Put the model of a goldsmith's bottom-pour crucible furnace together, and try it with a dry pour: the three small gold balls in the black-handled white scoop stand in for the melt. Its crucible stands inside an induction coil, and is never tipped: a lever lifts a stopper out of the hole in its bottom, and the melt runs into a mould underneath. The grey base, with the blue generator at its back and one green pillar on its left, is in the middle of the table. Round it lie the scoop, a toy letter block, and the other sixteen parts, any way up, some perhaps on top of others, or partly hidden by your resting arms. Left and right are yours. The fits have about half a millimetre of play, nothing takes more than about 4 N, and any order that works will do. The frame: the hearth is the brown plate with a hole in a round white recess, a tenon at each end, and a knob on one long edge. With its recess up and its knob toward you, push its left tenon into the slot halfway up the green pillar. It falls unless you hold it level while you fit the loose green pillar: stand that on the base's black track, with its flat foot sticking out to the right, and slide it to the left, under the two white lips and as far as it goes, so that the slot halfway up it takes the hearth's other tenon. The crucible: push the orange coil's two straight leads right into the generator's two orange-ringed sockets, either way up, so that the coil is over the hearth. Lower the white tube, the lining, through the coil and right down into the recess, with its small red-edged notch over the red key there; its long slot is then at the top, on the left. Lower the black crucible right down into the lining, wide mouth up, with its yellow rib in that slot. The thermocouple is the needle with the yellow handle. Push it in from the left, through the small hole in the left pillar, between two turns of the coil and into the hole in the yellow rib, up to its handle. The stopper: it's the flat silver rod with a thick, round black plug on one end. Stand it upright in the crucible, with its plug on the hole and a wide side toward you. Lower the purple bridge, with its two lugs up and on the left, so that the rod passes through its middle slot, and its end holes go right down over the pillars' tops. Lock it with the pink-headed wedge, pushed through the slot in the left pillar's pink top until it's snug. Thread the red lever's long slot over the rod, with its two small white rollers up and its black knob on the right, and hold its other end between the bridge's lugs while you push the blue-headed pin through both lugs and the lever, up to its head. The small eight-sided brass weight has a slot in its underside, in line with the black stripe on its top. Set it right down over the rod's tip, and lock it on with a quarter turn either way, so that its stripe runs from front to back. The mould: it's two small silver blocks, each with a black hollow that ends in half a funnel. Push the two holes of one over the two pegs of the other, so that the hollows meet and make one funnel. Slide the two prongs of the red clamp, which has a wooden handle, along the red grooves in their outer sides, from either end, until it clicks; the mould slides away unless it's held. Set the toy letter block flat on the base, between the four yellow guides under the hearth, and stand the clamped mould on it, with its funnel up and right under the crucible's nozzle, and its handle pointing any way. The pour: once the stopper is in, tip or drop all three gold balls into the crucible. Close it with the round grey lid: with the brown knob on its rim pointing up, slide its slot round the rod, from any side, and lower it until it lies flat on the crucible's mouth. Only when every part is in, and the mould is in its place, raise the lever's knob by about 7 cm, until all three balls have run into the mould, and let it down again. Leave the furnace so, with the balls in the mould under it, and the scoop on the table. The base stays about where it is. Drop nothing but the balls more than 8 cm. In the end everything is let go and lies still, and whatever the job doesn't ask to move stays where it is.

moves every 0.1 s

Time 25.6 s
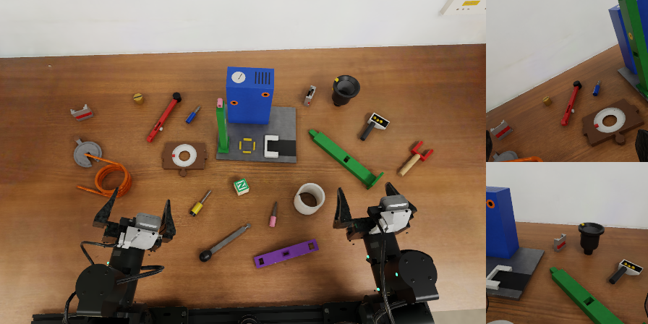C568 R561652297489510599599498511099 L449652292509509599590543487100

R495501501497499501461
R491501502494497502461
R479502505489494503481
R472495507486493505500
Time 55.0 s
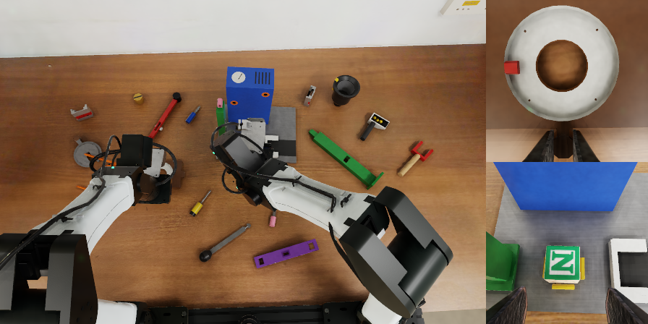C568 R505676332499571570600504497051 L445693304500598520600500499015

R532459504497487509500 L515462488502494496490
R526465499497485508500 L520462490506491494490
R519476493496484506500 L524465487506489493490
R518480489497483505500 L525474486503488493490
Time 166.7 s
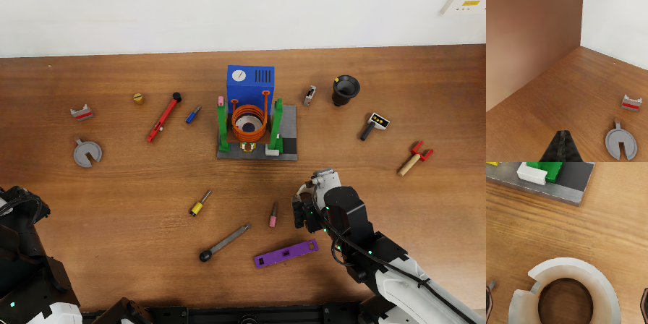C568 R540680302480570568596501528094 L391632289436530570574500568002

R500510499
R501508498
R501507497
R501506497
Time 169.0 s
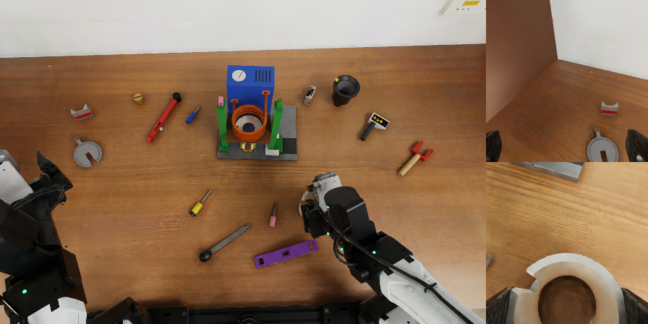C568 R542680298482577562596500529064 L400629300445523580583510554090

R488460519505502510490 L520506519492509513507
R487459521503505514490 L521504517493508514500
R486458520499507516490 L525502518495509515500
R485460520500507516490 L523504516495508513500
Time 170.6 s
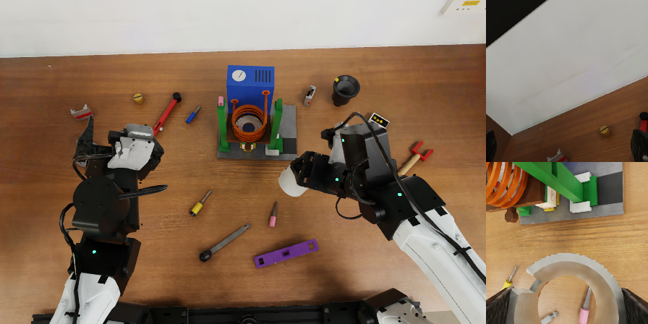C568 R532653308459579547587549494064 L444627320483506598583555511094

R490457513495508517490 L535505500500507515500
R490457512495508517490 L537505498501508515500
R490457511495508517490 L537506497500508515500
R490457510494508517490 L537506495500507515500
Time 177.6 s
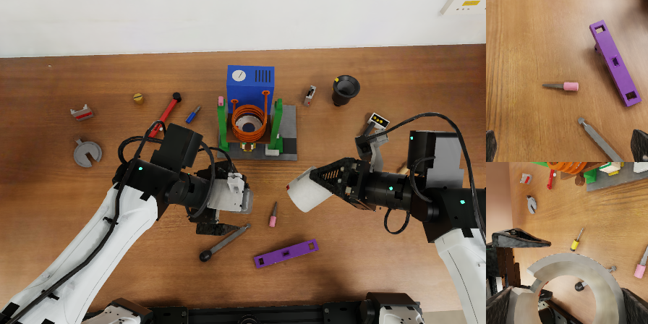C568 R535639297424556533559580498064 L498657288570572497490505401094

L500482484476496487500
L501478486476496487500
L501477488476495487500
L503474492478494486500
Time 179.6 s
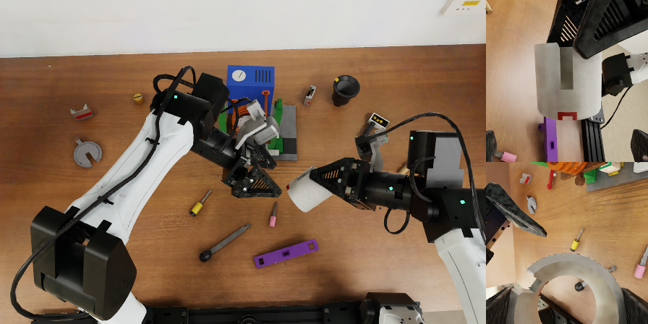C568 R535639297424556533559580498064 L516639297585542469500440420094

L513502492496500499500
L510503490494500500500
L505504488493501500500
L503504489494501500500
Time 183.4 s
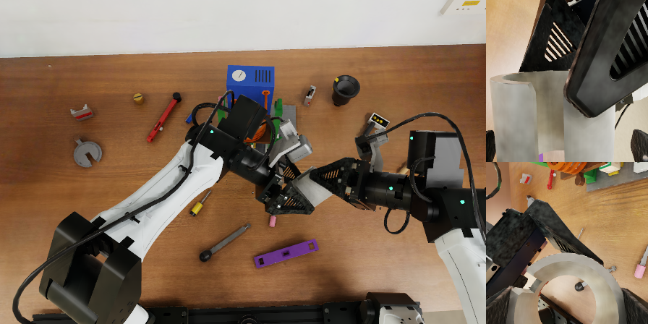C568 R535639297424556533559580498064 L531645290586537465497435424094

L499503503
L499503503
L500502503502499501460
L500501503501500501460
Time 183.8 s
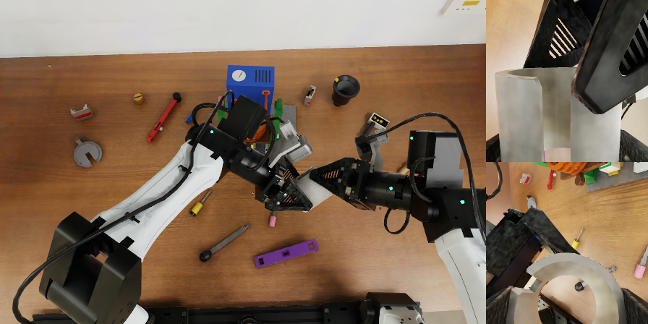C568 R535639297424556533559581498064 L531645290586539466499435424069

L500500502501500500460
L500499501501500500460
L500499502501500500460
L500499502501500500460
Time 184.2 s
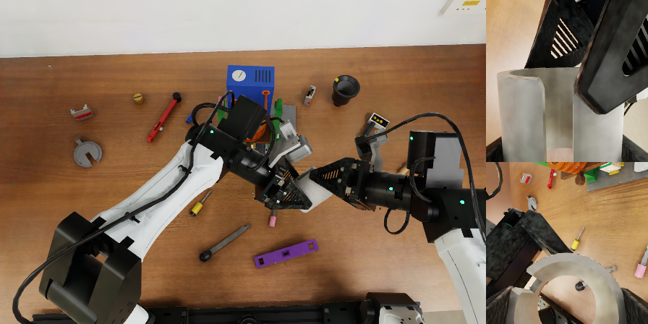C568 R535639296424556533559581498064 L531646290585539466499435424065

hold
hold
hold
hold
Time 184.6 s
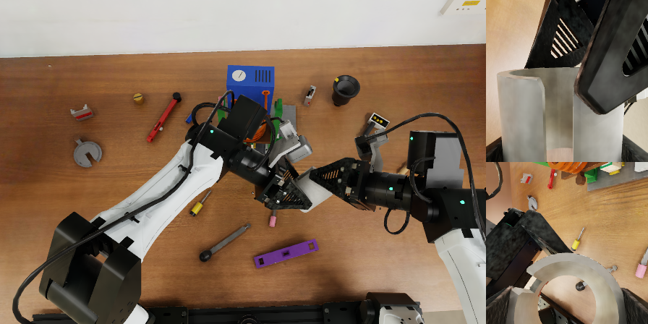C568 R535639296424556533559581498064 L531645290585539466499435424065

hold
R500500500500500500514
R500500500500500500512
R500500500500500500511
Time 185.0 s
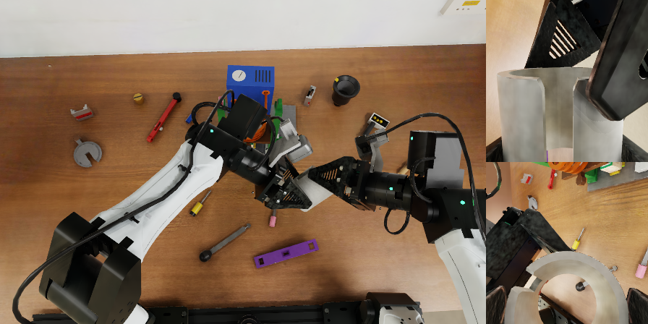C568 R535639296424556533559581498076 L531645290585540466499437422065

hold
hold
hold
R504498499
R508495498
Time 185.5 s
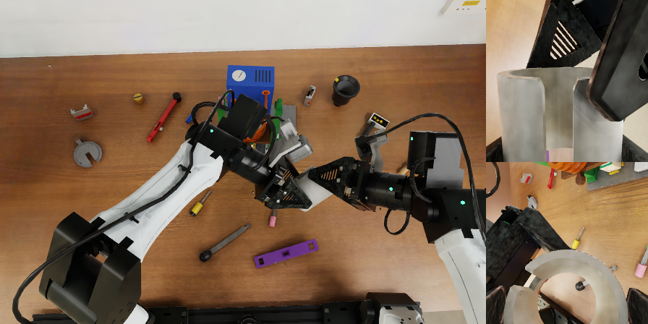C568 R535639296424557533559581497076 L531645290585540467499437422065

R518487493 L498503505501498498490
R525477492 L496506511503497497490
R526475493504498496500 L491512519506494495490
R522479495504497493500 L484520523506491495490
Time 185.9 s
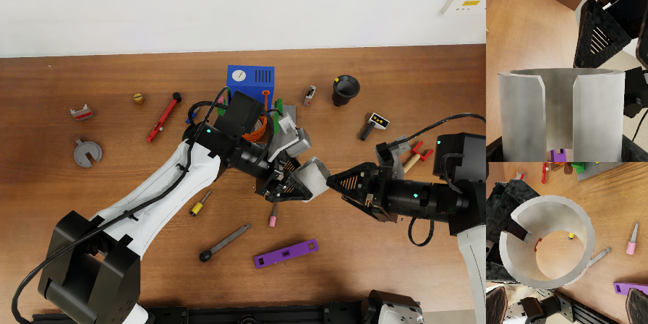C568 R542635291425559530559580489076 L531646296589538474498447415065

R509487499503497488500 L484521516504492497490
R501497502500500482500 L486517508502494499490
R495502503497505479500 L491510501500496500490
R495500504496512478500 L493506497498497501490
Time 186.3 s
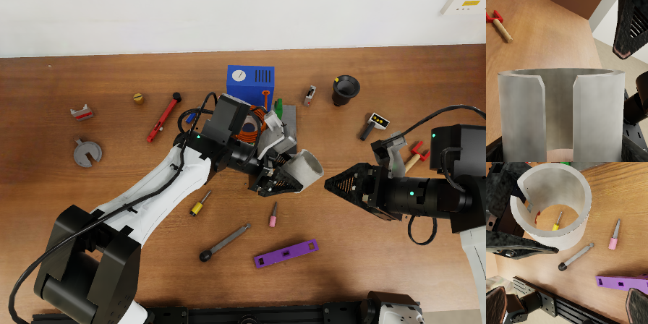C568 R541635290435571527572569492076 L528650301591536481501451413065

R497492508499520480500 L494504495497498501490
R499487511502525482500 L494503495498498501490
R501481513505528487500 L495503496
R503478514507529492500 L495502496
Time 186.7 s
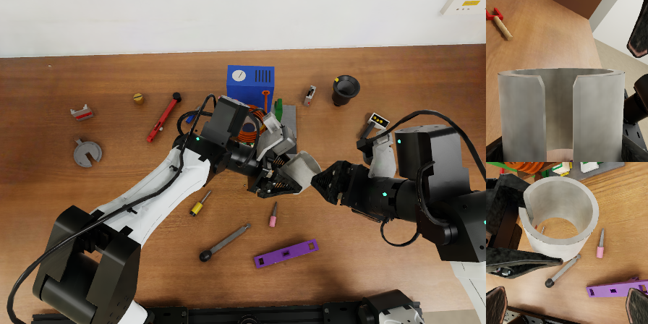C568 R537633291454580538581555483076 L528651300591536481501450413065

R505479513507526495500 L496501497
R504485514506521498500 L497500498
R503490515506517499500
R501493514505513500500
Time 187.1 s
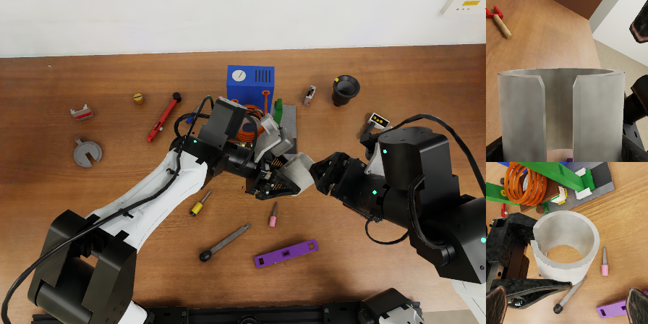C568 R536630294463579549579554473076 L527650300591536481502449414065

R500497509504510500500
R500502507502507499500
R501506506500505499500
R501510505499503499500
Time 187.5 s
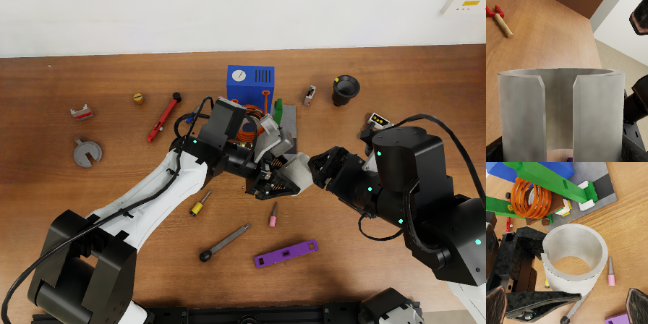C568 R536629297465576555577556471076 L527651300591536482503449414065

R500510505
R500509503
R501507502
R501507502
R501507502
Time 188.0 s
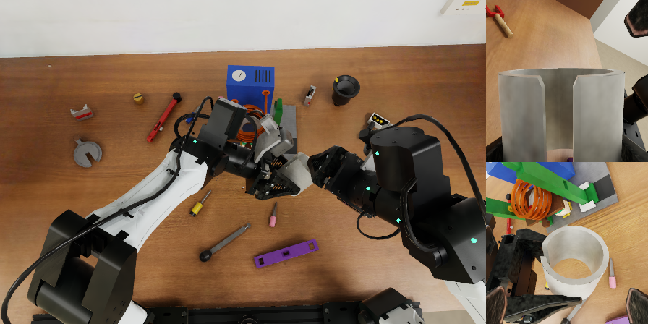C568 R535630298465576555577556470076 L527651300591536482503449414065

R501507502
R501506502
R500503501
hold
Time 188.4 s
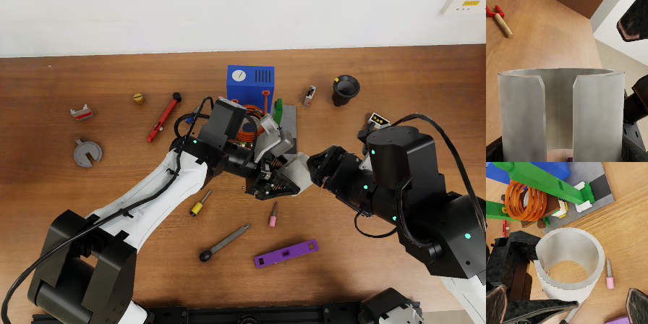C568 R536631298467577554577555469076 L527651300591536482503449414065

hold
hold
hold
R499502501
R499504503
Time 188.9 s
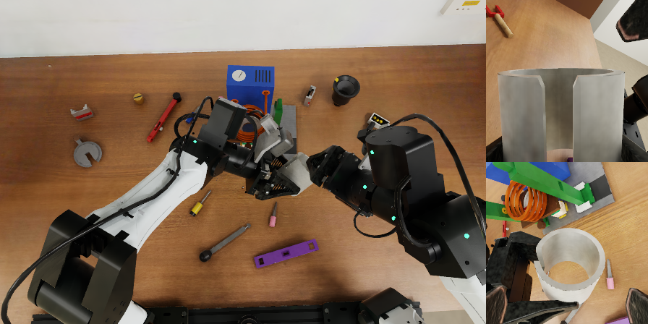C568 R536632298467577554577555469076 L527651300591536482503449414065

R498509506500500501500
R497513508
R497516508499501502500
R497516508
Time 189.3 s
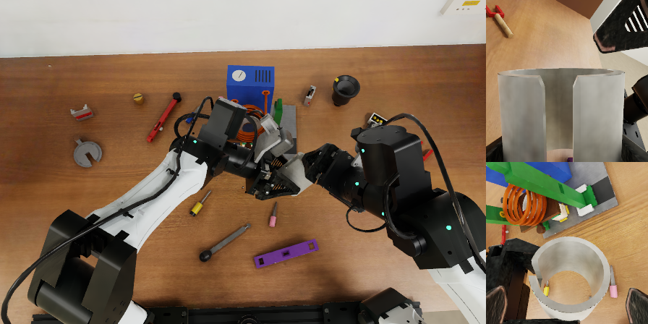C568 R534636301467576555577556469076 L527651300591536482503449414065

R496514507
R496512506499500502500
R498508504
R497507502
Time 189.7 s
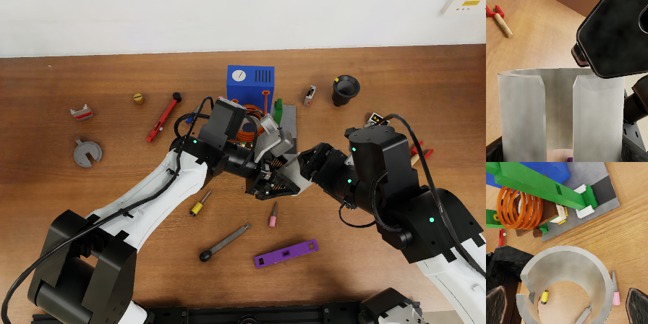C568 R533639304467576555576557468076 L527651300591536482503449414065

R496506503
R496506503
R496507503
R496506503
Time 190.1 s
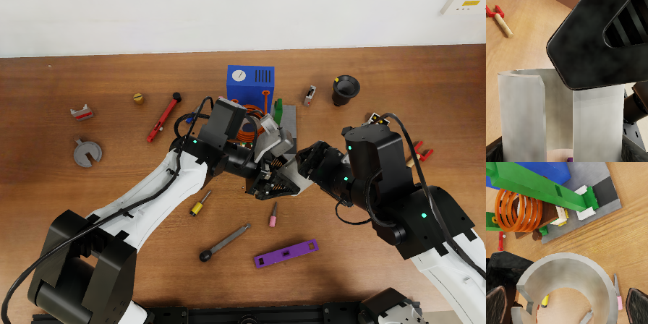C568 R533641305466576556576557468076 L527651300591536482503449414065

R496505502
R497504500
R497503500
R497502500
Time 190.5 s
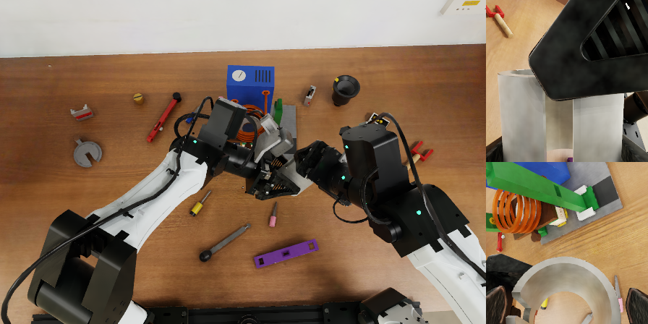C568 R532642306466576555576557468076 L527651300591536482503449414065

R498501499
R498501499
R498501499
R498501499
R498500499
R498500499500499501460
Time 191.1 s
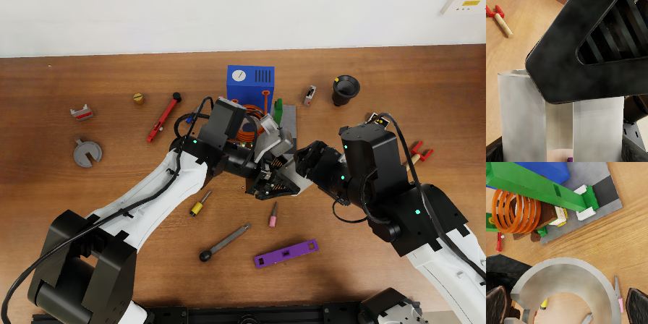C568 R532643306466576555576557468070 L527651300591536482503449414065

R498500499500499501460
R499500499499499500460
R500500499499499500460
R500500499500499500460
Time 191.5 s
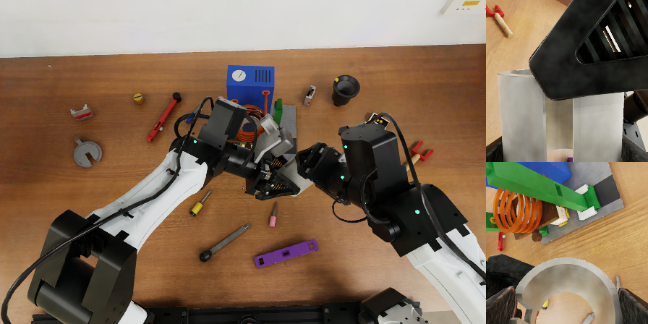C568 R532643306466576555576557468064 L527651300591536482503449414065

hold
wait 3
L500500501500500500514
L500500501500500500512
L500500501500500500510
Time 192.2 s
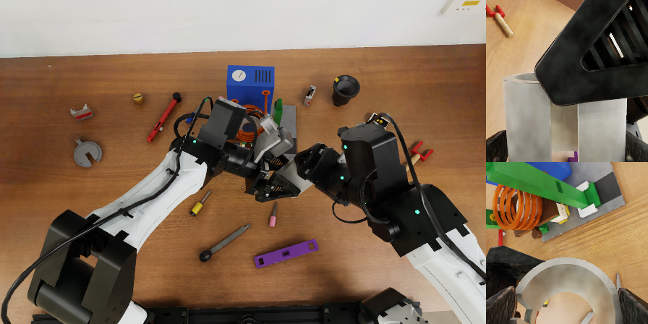C568 R531643305465576554576557469064 L527651300591536482503449414076

hold
R502499502
R502499502
R502499501 L497498501
R501499501 L493497501
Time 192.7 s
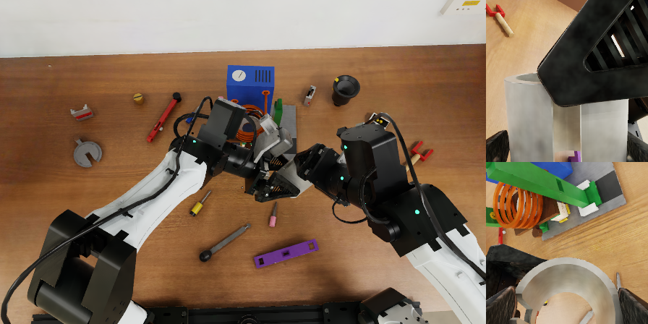C568 R531643305464576554576557469064 L526651300591537482503449414076

L482492505
R501499501 L472485508
R499495505502501498490 L467478515507500497500
R496492509504500496490 L467475520513499495500
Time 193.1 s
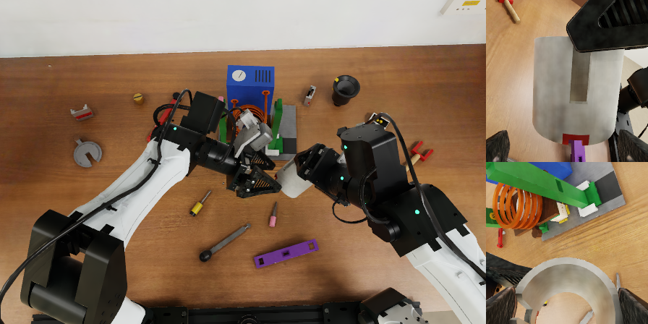C568 R531643305465577554576557469064 L515650302591539482508445417076

R495491510505500496490 L476479517513500494500
R488481517509499493490 L477483520515497495500
R482469524514499491490 L476486524517495495500
R481465527515499491490 L475488524516493496500
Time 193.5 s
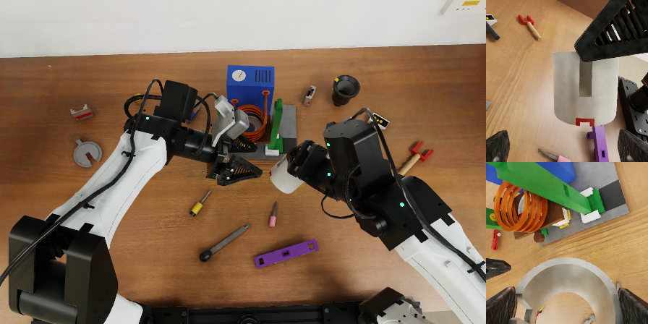C568 R527642309469576557581552474064 L506645310593537494511458410076

R480462528517501490490 L472490522514492497500
R479461528518502489490 L470495519513491498500
R479462526517502489490 L472499517510492499500
R479462525518502489490 L470499515510491500500
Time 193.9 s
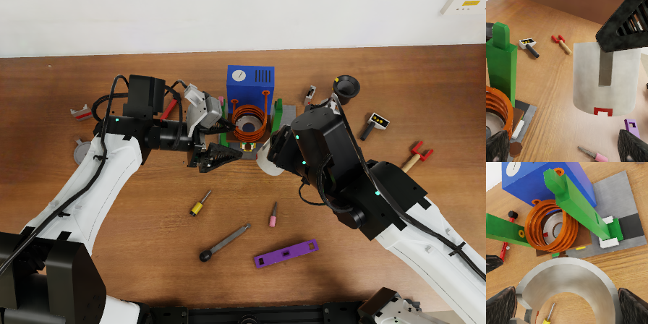C568 R520635314475572565587547482064 L497642318594534509519472406076

R476461525519503489490 L468499516511491501500
R477463522517503490490 L469499514510491501500
R481471525515502488490 L468499514511490501500
R484477530514502485490 L466500513511490502500
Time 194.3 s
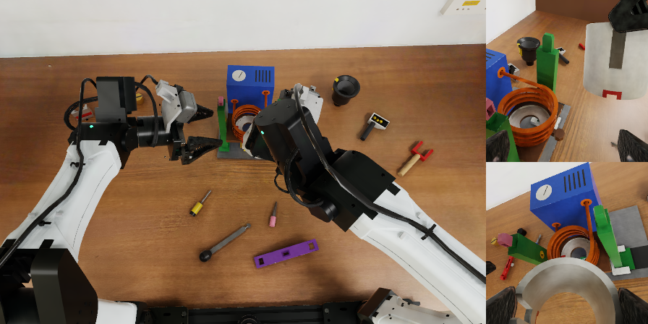C568 R511629321483564575592537489064 L485639324592531526530489405076

R486482528513501486490 L469501510508491502500
R487489532511500483490 L474502508506492502500
R488493536510500480490 L479503506505493502500
R491491530509500484490 L487504503502495502500
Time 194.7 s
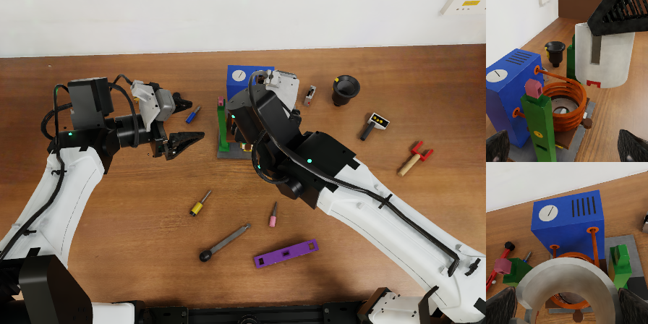C568 R507630331493560579598521493064 L476637328589529536539498408076

R493496528508500484490 L493505501500497502500
R493495527508500485490 L498507500
R492494529508500486490 L499508500
R495499522506501488490 L499508500
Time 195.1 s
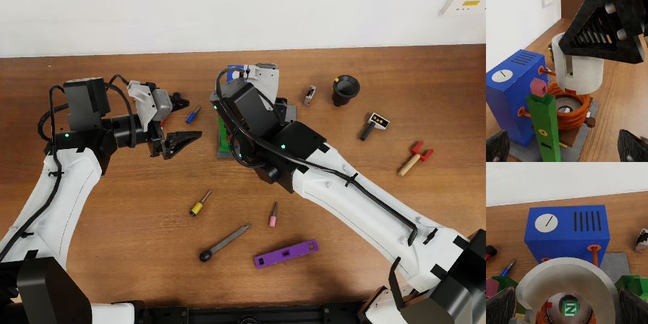C568 R504634338500558581600505497064 L475637328588529537539499408076

R497499517505501491490 L499508500
R498497514505502494490 L499506500
R499496512505502496490 L499504500
R499496511505502497490 L500502500
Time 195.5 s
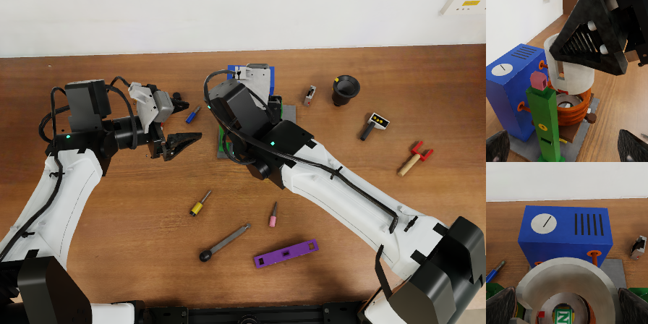C568 R503637340503556583600499498064 L475639328587530538540499409076

R499495509504502498490
R500500507503502498490
R500503506502502499490
R501506505502502499490
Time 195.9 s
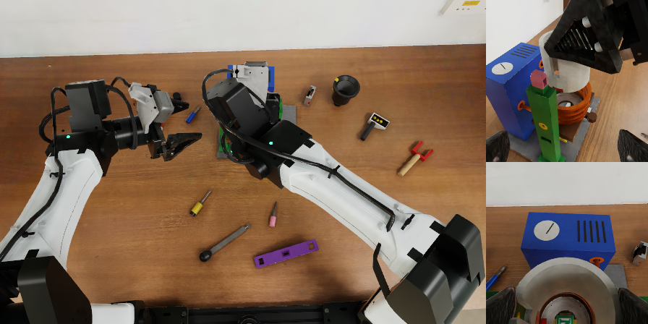C568 R503637342502554584600499498064 L475639328587531538541499409076

R502507503
R503508502500502498490
R502505503
R502504503
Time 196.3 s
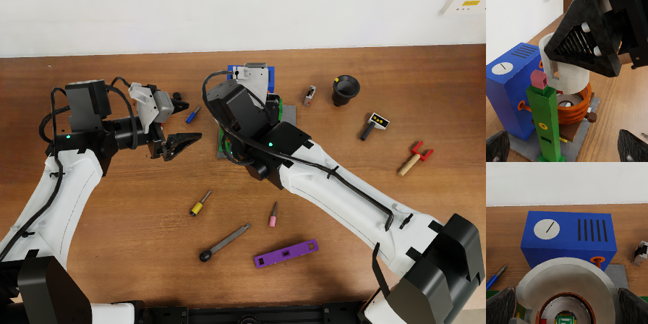C568 R503638342502554584600499498064 L475639328587531538541499409076

R502504503
R502504503
R501503502
R501502501
hold
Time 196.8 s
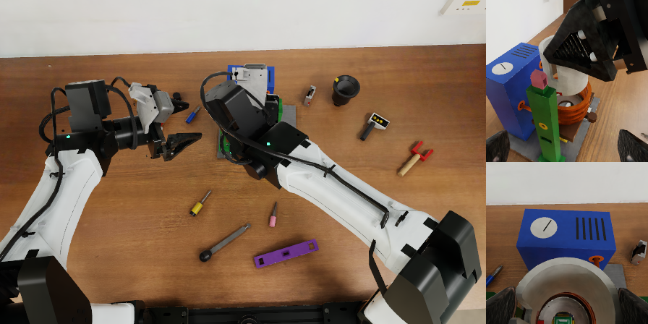C568 R503639342504554584600497497064 L475639328587531538541499409076

hold
hold
hold
hold
R499502500
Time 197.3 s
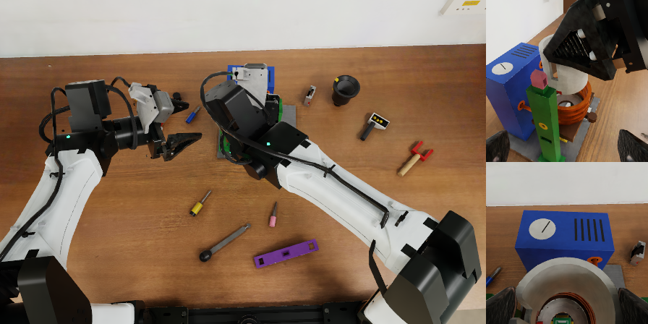C568 R503638342505554584600497496064 L475639328587531538541499409076

R499504500501499500490
R498508499
R499512497501499499490
R499510498
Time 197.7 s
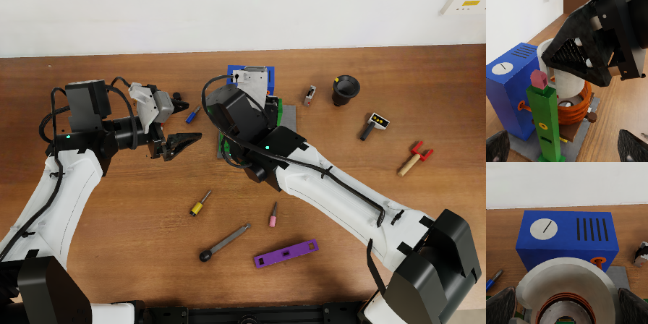C568 R503641343504552585600499496064 L475639328587531538541499409076

R500509497
R499507497
R499508497
R498508497
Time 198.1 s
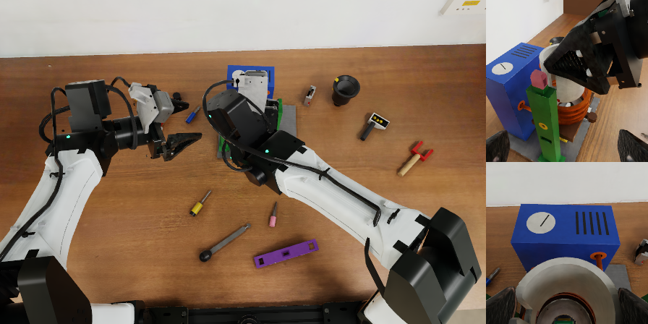C568 R503643342504552585600499496064 L475639328587531538541499409076

R498508497
R498506498
R498504498
R498503498
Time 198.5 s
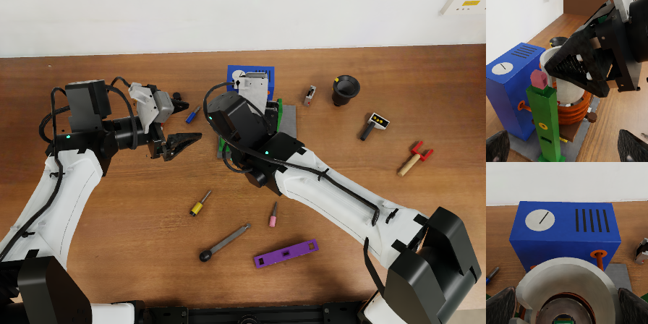C568 R503644342504552586600499496064 L475639328587531538541499409076

R498504498
R498503498
R498503498
R498503498
R498503498
R498502498
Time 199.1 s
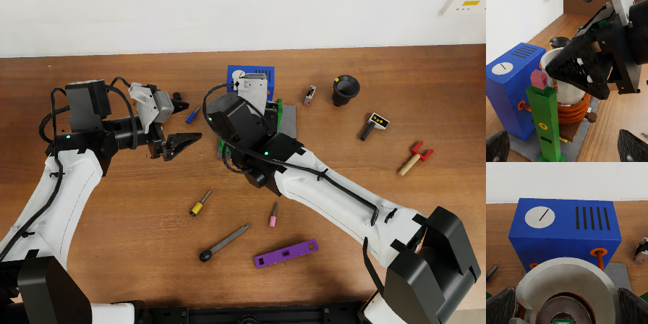C568 R503645342504552585600497497064 L475639328587531538541499409076

R498501499
R498499499
R499499499
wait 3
R500501500
R499503500
R499508500
